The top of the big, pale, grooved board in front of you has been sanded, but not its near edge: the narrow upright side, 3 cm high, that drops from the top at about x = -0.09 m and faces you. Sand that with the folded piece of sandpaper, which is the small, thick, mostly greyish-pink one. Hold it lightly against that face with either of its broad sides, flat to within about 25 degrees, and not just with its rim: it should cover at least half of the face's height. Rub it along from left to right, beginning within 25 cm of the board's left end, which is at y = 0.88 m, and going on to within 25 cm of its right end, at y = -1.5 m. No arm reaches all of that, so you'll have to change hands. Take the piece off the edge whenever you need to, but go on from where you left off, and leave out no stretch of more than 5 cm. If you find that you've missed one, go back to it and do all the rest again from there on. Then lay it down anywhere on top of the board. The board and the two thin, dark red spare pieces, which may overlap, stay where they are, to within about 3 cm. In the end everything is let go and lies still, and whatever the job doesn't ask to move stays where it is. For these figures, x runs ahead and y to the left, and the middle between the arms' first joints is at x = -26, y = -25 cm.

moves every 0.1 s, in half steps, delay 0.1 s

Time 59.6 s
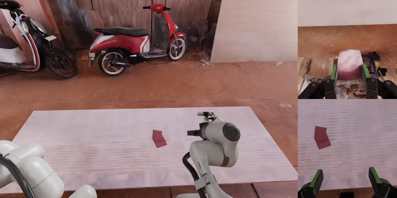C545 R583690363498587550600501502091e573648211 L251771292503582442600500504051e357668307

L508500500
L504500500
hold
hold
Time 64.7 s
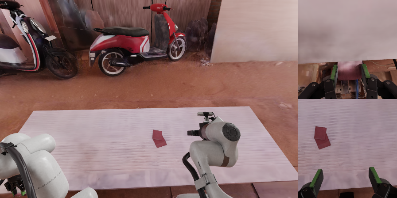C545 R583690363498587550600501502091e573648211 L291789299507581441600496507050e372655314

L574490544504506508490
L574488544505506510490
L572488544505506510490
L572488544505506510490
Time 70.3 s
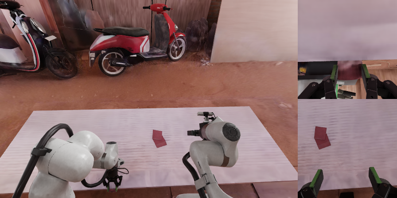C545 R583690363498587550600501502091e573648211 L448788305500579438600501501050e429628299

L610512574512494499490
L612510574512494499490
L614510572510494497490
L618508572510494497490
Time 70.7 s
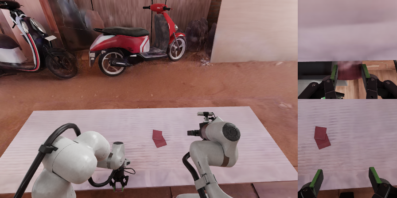C545 R583690363498587550600501502091e573648211 L458788306499579439600502501050e433629300

L618508570510492497490
L620506570510492497490
L623504569508492494490
L623504569508492494490
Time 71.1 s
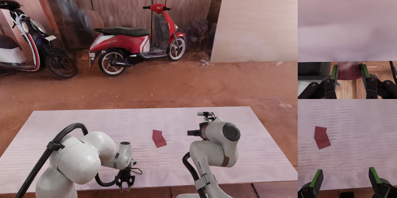C545 R583690363498587550600501502091e573648211 L469789306498580439600503500050e437631301

L623504569508492494490
L601504567508492494490
L597504565508492494490
L593504565508490494490
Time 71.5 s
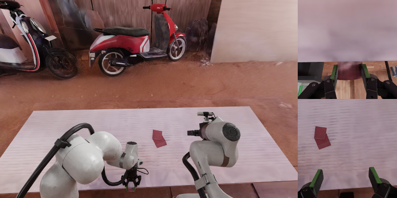C545 R583690363498587550600501502091e573648211 L479789307498580440600502500050e440633303

L593504565508490494490
L581502564508490494490
L577502564506492494490
L575502564506492494490
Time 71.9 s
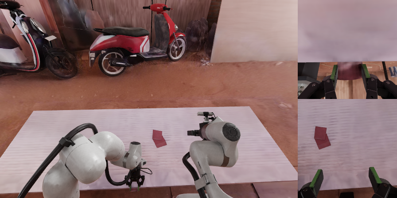C545 R583690363498587550600501502091e573648211 L485789307498580440600503500050e442634304

L573502564506490494490
L573504564508490494490
L571504564508490494490
L571502564508492494490
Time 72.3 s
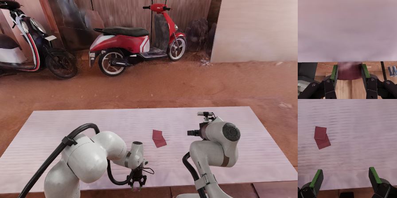C545 R583690363498587550600501502091e573648211 L488789307498580440600503500050e443635305

L571502562508492494490
L565502562508490494490
L559502563508490494490
L553502563506490494490
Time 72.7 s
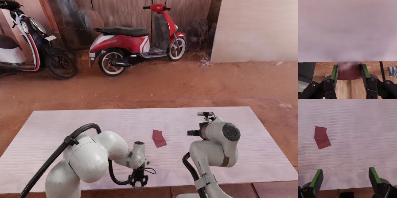C545 R583690363498587550600501502091e573648211 L491789307498580440600503500050e444635305

L551502563506490494490
L551502563506490494490
L551502563508490494490
L549502563508490494490
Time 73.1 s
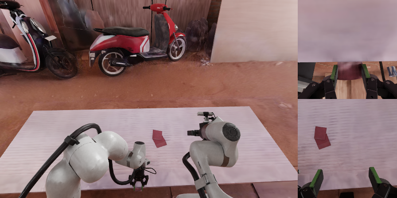C545 R583690363498587550600501502091e573648211 L491789307498580440600503500050e444635305

L549502563508490494490
L550496543508490494490
L551492523508490494490
L550472505508492494490
L543454486508492496490
R498502500 L530428492508494498490
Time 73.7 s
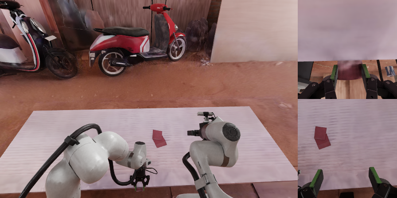C545 R583690363498587550600501502091e573648211 L495788306500580440600501501050e444635304

R496504502 L518406501510494503490
R496504502 L509404511508494504490
R490510503 L504406538520494507490
R484514505 L499416560530494510490
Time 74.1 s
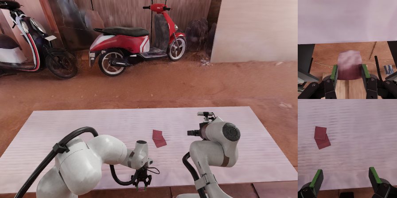C545 R583690363498587550600501502091e573648211 L497777305500582443600501501050e441630295

R484516505 L497438556530496510490
R476522509498498502500 L490460570537500514490
R469526512 L486478581543502518490
R459534516496498504500 L487490595551502521490
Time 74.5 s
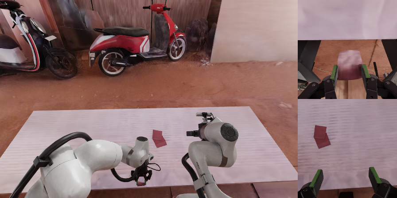C545 R582691362498587549600500502091e573648212 L496769313497589455600505502050e437625286

R451540521496498504500 L493496602553502519490
R445546525494498504500 L497494602553502517490
R442548527492498504500 L499492602553504517490
R440550529490498505500 L501488600555506515490
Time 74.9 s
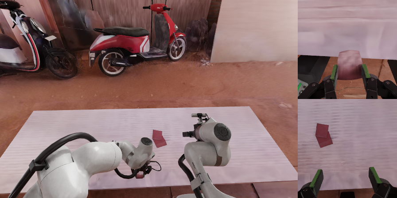C545 R576696364498588548600500504091e574646213 L493769325486597478599515502050e436624283

R440550529488498505500 L503486600555506513490
R440550531488498505500 L507486602556508509490
R442550531488498505500 L507486602556508507490
R444546531488498503500 L506490608552508501490
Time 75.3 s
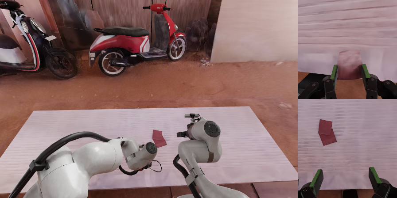C545 R569703367497590543600501506091e575641219 L492769338477597506597523501050e436624283

R448542529488498503500 L508494613550508493490
R459528526492498504500 L511498591536506492490
R463520526492500504500 L511506589531504486490
R465516524494500504500 L513512597531504482490
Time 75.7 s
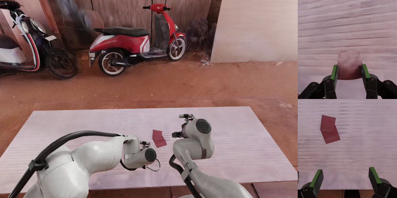C545 R563709369496592539600501508091e576636226 L490767352478593530597523501050e436625284

R467516522494502504500 L513516599529502480490
R467516520494502504500 L510520605527500479490
R469516520494502504500 L510522611527500477490
R471514520494500504500 L514520619527498477490
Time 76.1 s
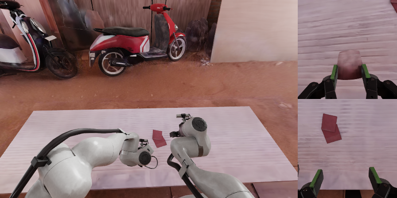C545 R561711371496593536600501508091e576633230 L489768363486589544599515501050e436626288

R475510519496500504500 L514534621527498477490
R477508517496502504500 L516546619527498479490
R479506515 L517548603521498483490
R481504513 L520562581515498487490
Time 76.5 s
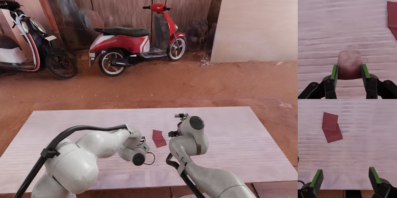C545 R559713372496594535600501509091e575631232 L488771376494582557600506503050e437629296

R483502513 L518566567511498491490
R483500511 L515564559510498493490
R485500511 L513558551508498494490
R487500509 L512550547506498496490
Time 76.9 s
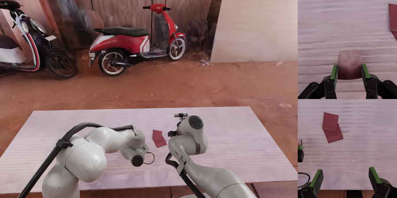C545 R558713372496594534600501508091e575631234 L489779380497580560600502503050e441634304

R492502508 L512542543506498496490
R496502504 L512534541506498496490
L512526539506498494490
L514524539506500494490
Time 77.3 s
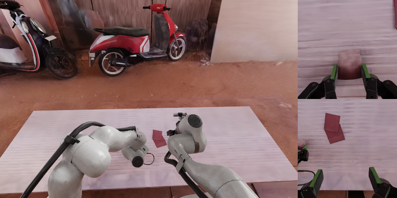C545 R557714373495594534600502508091e575630235 L489785381496580560600502503050e444637308

L514524537506500496490
L512526537506498496490
L512526537506498496490
L512522535506498496490
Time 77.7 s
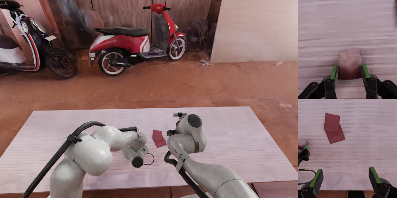C545 R557714374495594533600502508091e575630236 L489787381496580560600502503050e444638310

L514516535506500496490
L514512535506500494490
L514508535506500494490
L514508533506498494490
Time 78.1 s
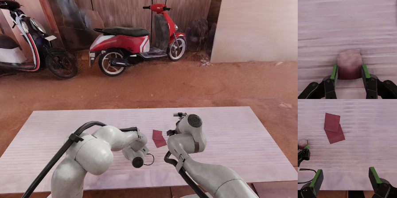C545 R557714374495594533600502508091e575630236 L489788382496579561600502503050e445639311

L511510529504498496490
L507510518
L501508510
L500504504
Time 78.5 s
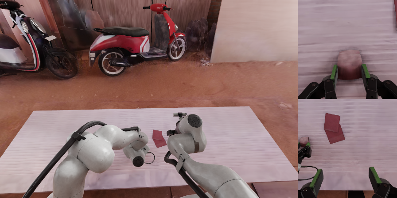C545 R557714374495594533600502508091e575630236 L490789386498578562600500504050e445641313

hold
L498498496
L498498496
L498498496
L498498496
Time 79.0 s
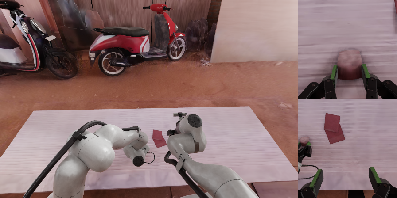C545 R557713374495594534600503508091e575630236 L490789386498578562600500504050e446641314

L498498496
L498498496
R500504496 L498498496
R500504496 L498498496
R500504498 L498498496
R500502498 L496498496
